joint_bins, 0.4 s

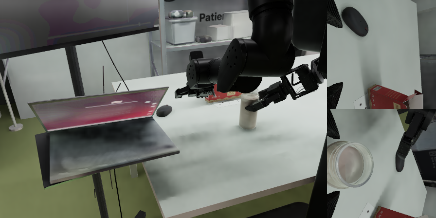R joints 25 -19 38 -106 5 15 2, 245 46 88, 58 58 -57, 71 -71 0, 92. L joints 30 10 0 -113 5 23 -5, 381 230 112, 81 -13 -58, -16 -99 0, 95. Camera -593 638 542, 87 -25 -42, -30 -95 -5

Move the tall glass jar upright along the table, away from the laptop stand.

128 128 128 128 128 127 127 140 128 128 128 128 128 128 128 255
